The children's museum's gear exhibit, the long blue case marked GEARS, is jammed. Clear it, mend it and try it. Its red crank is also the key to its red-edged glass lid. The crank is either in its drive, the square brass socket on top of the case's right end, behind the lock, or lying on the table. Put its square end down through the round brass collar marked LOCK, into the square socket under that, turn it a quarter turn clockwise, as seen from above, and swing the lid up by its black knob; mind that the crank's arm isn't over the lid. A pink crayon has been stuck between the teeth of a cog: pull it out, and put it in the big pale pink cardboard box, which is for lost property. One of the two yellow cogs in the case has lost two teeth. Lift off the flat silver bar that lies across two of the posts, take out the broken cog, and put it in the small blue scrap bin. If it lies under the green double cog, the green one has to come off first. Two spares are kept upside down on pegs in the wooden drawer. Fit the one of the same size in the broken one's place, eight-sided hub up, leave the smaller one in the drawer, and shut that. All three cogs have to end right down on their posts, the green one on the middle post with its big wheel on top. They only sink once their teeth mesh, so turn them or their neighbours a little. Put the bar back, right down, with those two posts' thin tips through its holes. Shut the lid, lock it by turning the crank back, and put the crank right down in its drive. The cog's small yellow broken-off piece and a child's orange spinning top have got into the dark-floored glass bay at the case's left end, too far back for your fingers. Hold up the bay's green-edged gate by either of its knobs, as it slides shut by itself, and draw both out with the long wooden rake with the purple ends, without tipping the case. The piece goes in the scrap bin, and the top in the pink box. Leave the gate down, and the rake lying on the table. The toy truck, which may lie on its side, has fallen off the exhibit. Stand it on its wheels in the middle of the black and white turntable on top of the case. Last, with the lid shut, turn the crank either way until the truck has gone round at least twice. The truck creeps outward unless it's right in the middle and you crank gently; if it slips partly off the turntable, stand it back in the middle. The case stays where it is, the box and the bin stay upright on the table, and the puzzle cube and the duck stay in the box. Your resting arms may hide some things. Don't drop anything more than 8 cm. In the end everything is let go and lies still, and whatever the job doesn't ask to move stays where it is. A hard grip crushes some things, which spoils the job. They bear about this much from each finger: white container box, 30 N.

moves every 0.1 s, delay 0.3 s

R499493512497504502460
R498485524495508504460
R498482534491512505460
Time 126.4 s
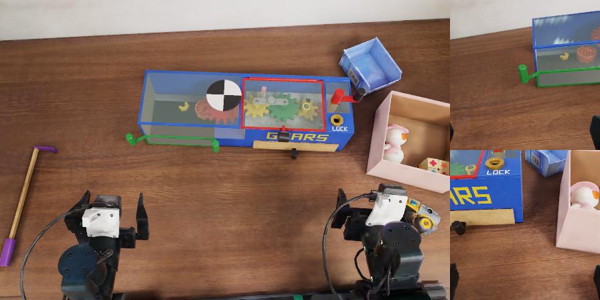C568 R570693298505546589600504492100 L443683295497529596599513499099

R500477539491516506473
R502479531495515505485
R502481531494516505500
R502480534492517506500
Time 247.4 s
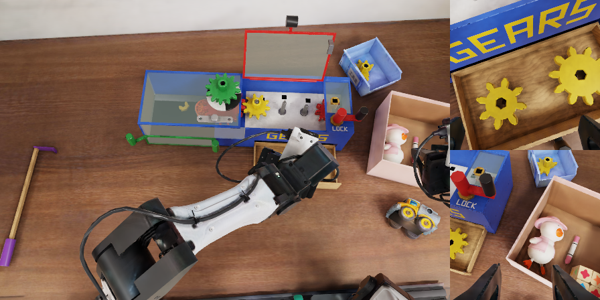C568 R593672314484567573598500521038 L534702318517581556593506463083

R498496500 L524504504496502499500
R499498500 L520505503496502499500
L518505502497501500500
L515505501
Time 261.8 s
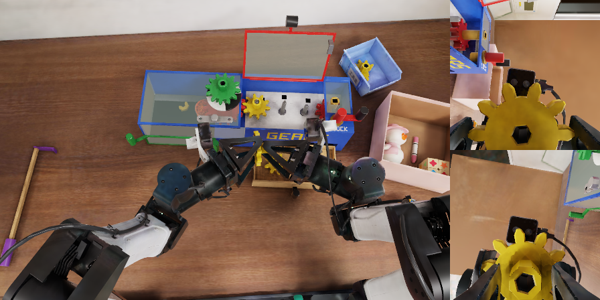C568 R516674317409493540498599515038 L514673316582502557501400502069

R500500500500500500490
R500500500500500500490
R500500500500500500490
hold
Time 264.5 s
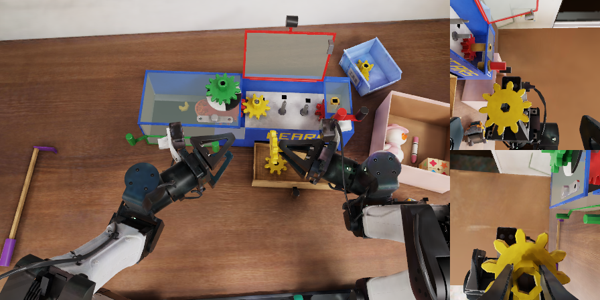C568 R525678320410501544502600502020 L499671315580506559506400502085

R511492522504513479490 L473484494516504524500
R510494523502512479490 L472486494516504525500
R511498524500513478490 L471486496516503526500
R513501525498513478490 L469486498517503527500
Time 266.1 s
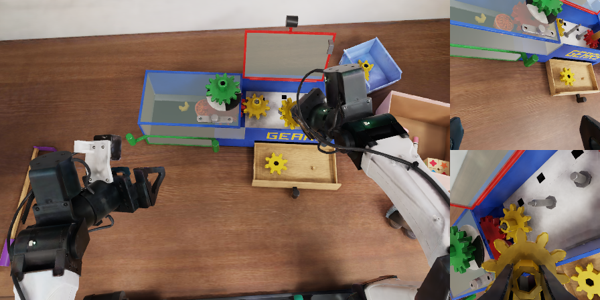C568 R536682341470578555563560451020 L459670302544563564588456483085

R516503522493517480490 L463504497503501526500
R517503521493517481490 L466510498501501524500
R514502516497513486490 L476510499499501516500
R513501516497513486490 L486509499498501510500
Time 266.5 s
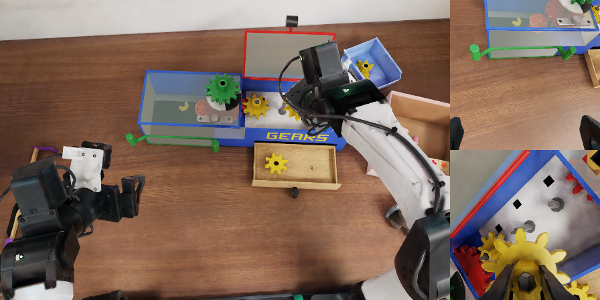C568 R540684347495588548567539437020 L448670300526568568597482481085

R514502514495514484490 L493508499498500505500
R513504518495515483490 L495508499497499502500
R514507517496514483490 L496507499497499501500
R512504513499511488490 L497507499
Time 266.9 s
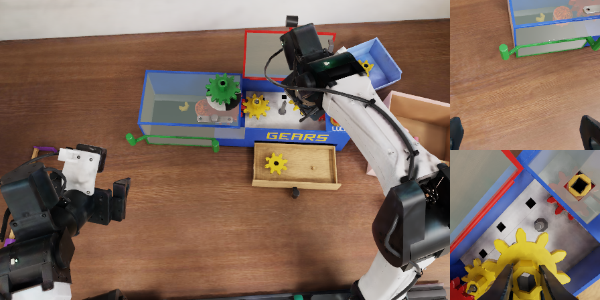C568 R543684352517591538564519426020 L442671299515570570598499479085

R510505508501508492490 L498507499
R508505503502505495490 L499506499
R507509501501503496490 L499504499
R507512499500503497490
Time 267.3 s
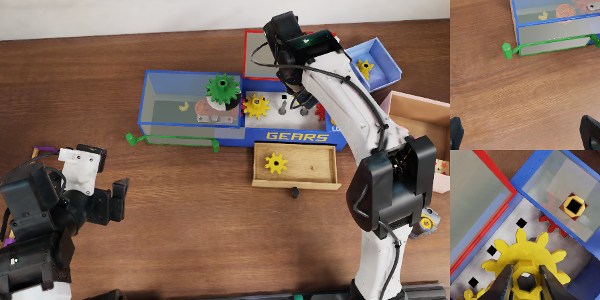C568 R546686356532589532559508420020 L441671299514571569598500480085

R507516497499502497490
R508517496498502497490
R508513495498502497490
R508509496499502497490
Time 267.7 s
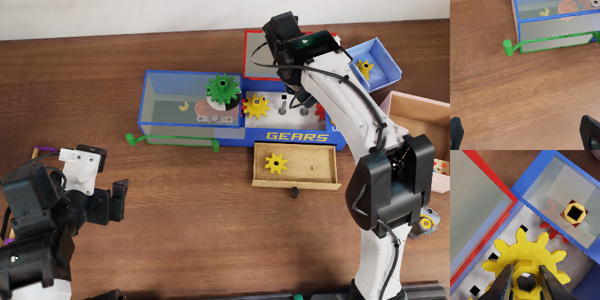C568 R546687357533588533558508419020 L441672299514572568598500480085

R507507497499502497490
R507506497499502498490
R507505497499502498490
R507505497499502498490
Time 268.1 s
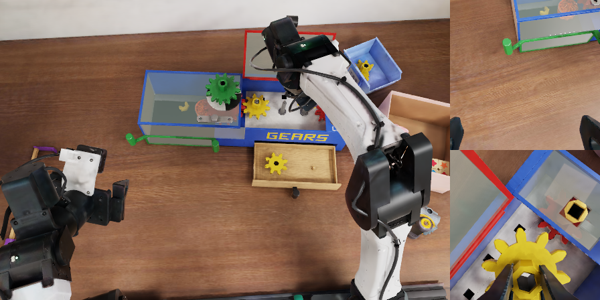C568 R546689357534588533559507419020 L441672299514572568598500480085

R506504498
R504502499
R502501500
hold
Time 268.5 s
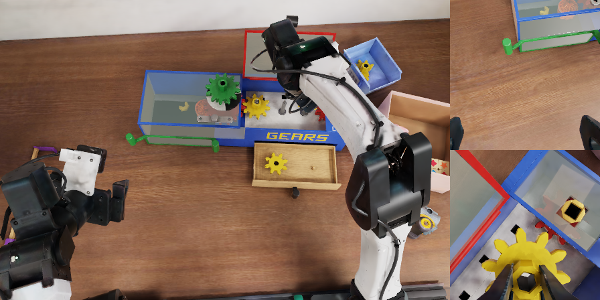C568 R547691356535588532558506419020 L441672299514572568598500480085

hold
hold
R500505500
R500509500
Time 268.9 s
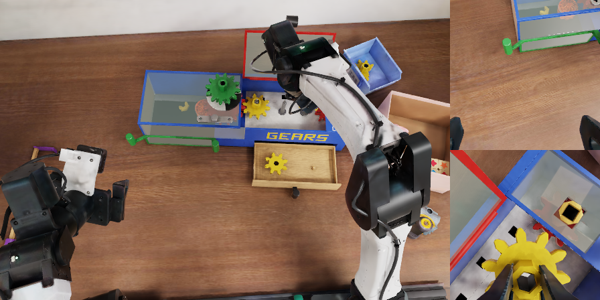C568 R547691356536588532558505419020 L441672299514572568598500480085

R501512499499500499490
R501513499
R500512500
R500510499
R500510500498499499490
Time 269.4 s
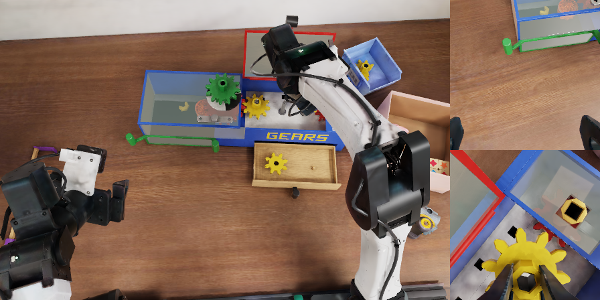C568 R547693356536588532558506419020 L441672299514572568598500480085

R500512499
R500513500
R500515499497499499490
R500513499497499499490
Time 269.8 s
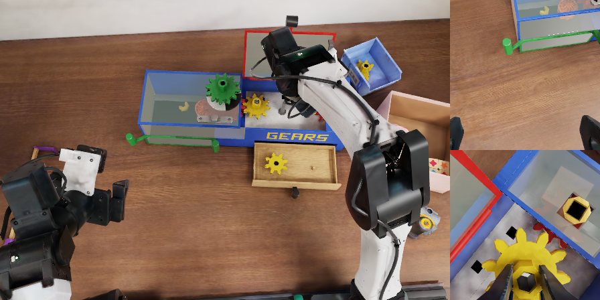C568 R548695356536587532558506419020 L441672299514572568598500480085

R500511499497499499490
R500509499497499499490
R500507500
R500507500
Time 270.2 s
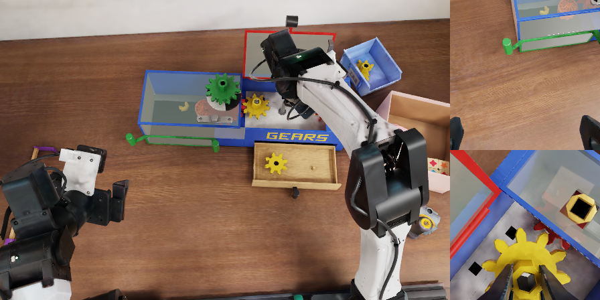C568 R548697356536587532558506419020 L441672299514572568598500480085

R500507500
R500505500
hold
hold
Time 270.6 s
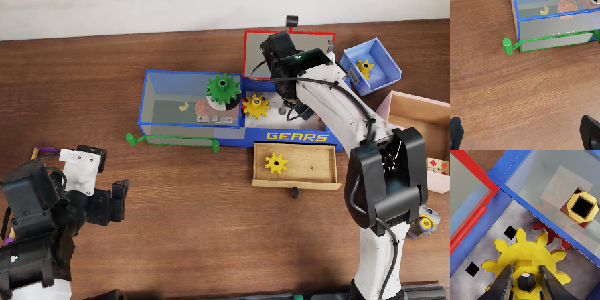C568 R548698356537588531558505419020 L441672299514572568598500480085

hold
hold
R499502500
R500505500499500500490
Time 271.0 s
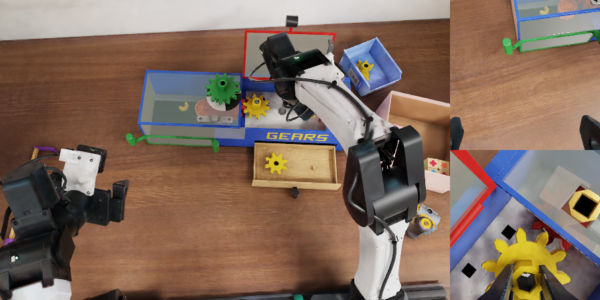C568 R548699356537588530558503419020 L441673299514572568598500480085

R500509499498500500490
R500513499497500499490
R500515499496500500490
R500515498496500500490
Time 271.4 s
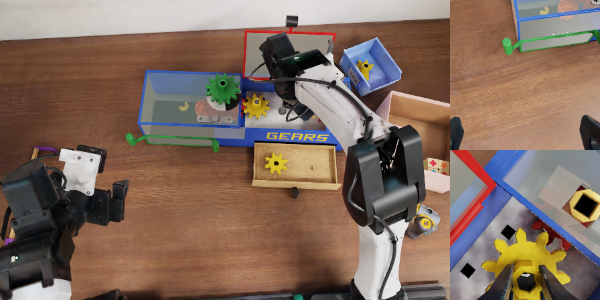C568 R548700356537588530559503419020 L441673299514572568598500480085

R500511499
R500509499
R500510498
R500513498
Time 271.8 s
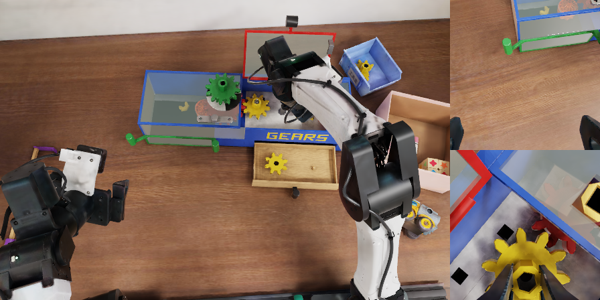C568 R548704356538588528559500419020 L441673299514572568598500480085

R500514497
R500511497
R500507497
R500505497
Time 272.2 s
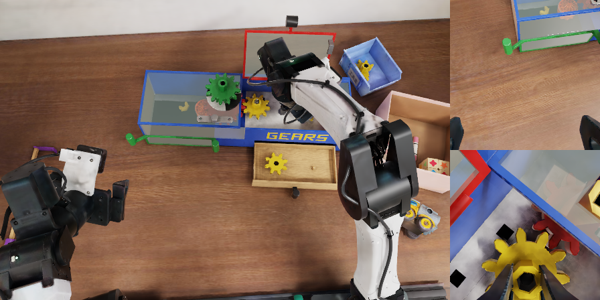C568 R548706356538588528559500419020 L441673299514572568598500480085

R500505497
R500505497
R500505497
R500504497
R500503498
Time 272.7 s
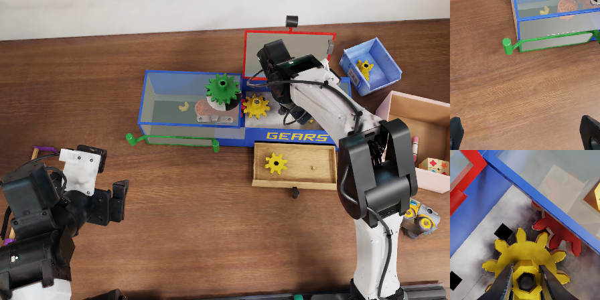C568 R548707356538588527559499419020 L441673299514572568598500480085

R500502498
R500502498
R500502498
R500502498
R500502498
R500502498499500500515
R500502498499500500515
R500501499499500500511
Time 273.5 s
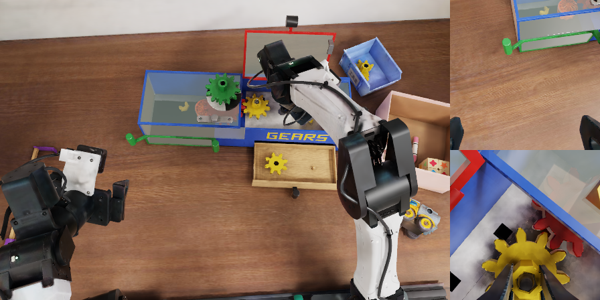C568 R548707356538588527559500419020 L441672299514572568598500480085

hold
R498500502
R498500502
R498500502
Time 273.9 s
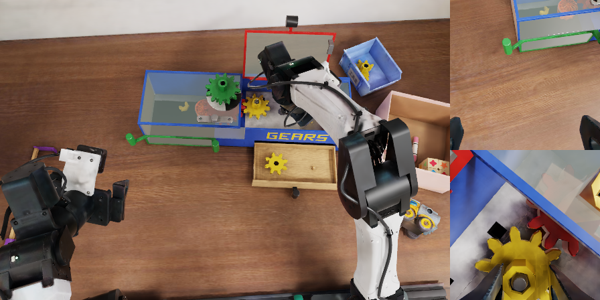C568 R548708355539589526559498419034 L441673299514572568598500480085

R498500502
R498500502
R498500502
R498500502
R498500502
R498500502
R498500502
R497478505504500501500
R496456507506500502500
R495444508507500503500
R495434511509500502500
R481430510510493503500
R465428509510486504500
R455435509509481503506
R447443508507476502506
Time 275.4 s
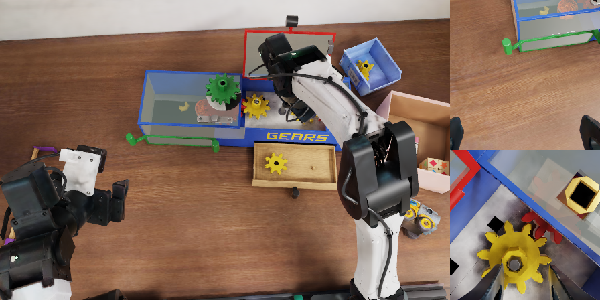C568 R547699354537590522559495420034 L441673299514572568598500480085

R458455507506480501500
R459453507506479500500
R456451505505476499500
R449455506506474500500
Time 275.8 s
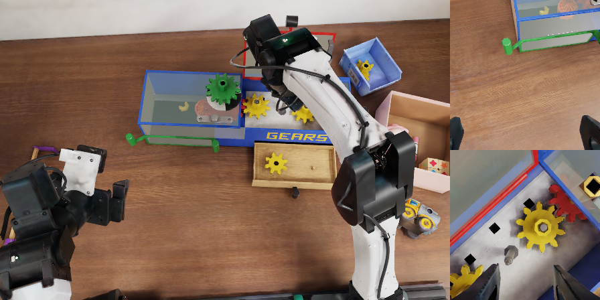C568 R536686355530591530572499430040 L441673299514572568598500480085

R447465505506474500500
R456476503504479499500
R457488504504481499500
R456494507505482500500
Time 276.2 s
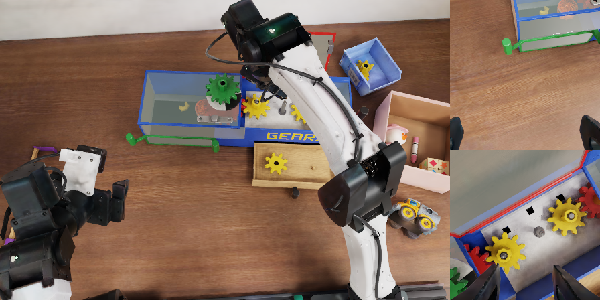C568 R524673355521590538585502448040 L441673299514572568598500480085

R456497506506483500500
R460495506507485501500
R468496505506487500500
R475497505505490499500
